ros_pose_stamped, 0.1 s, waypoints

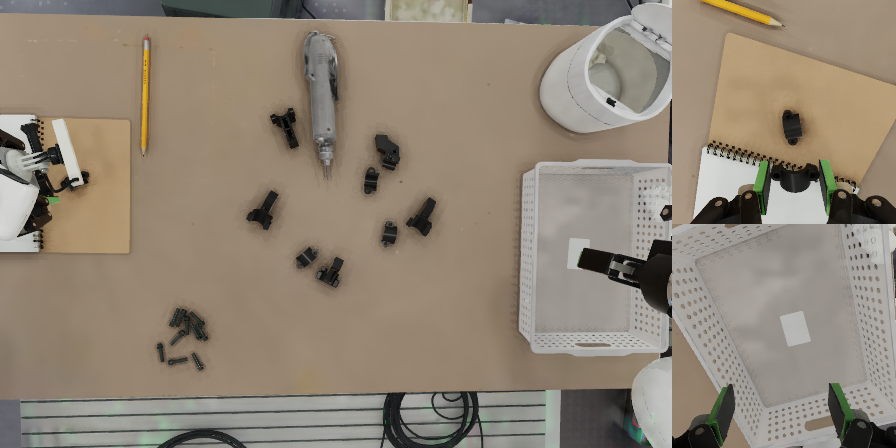R 461 -429 127, 0 0 -100, -30 -95 0, 83. L 582 372 70, 0 -1 -100, -95 -32 0, 44. Camera 557 -4 803, -5 -6 -100, 0 -100 6
right_pose: {position: {x: 0.4615, y: -0.4286, z: 0.1274}, orientation: {x: -0.988, y: 0.153, z: 0.000, w: 0.002}}
right_gripper: {position: 0.0829}
left_pose: {position: {x: 0.5819, y: 0.3720, z: 0.0696}, orientation: {x: 0.814, y: -0.581, z: 0.003, w: 0.004}}
left_gripper: {position: 0.0435}

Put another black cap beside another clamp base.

right_pose: {position: {x: 0.4621, y: -0.4281, z: 0.1273}, orientation: {x: -0.988, y: 0.154, z: 0.002, w: 0.001}}
right_gripper: {position: 0.0832}
left_pose: {position: {x: 0.5774, y: 0.3441, z: 0.0696}, orientation: {x: 0.810, y: -0.586, z: 0.003, w: 0.003}}
left_gripper: {position: 0.0039}
